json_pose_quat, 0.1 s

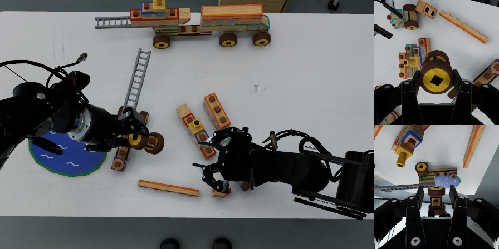R 319 -10 173, 26 66 -70, -96 27 -11, 46. L 355 133 186, -1 -56 -83, -37 77 -52, 52. Camera 166 21 1005, 26 0 -97, -1 -100 0
{"right": {"position": [0.319, -0.010, 0.173], "rotation": [0.335, -0.575, 0.722, 0.190], "gripper": 0.046}, "left": {"position": [0.355, 0.133, 0.186], "rotation": [0.060, 0.179, -0.940, 0.286], "gripper": 0.052}}

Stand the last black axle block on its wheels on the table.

{"right": {"position": [0.319, -0.011, 0.173], "rotation": [0.334, -0.575, 0.722, 0.190], "gripper": 0.047}, "left": {"position": [0.348, 0.104, 0.181], "rotation": [0.071, 0.161, -0.933, 0.313], "gripper": 0.011}}
